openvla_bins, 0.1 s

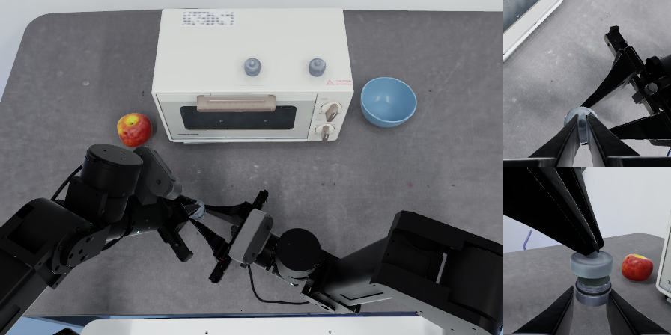R -85 80 678, -87 -43 23, 49 -79 37, 25. L -95 60 636, 55 -2 84, 58 73 -37, 8. Camera 779, -1 -44 -90

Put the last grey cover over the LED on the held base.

128 128 128 128 128 128 0 128 128 129 128 128 128 0
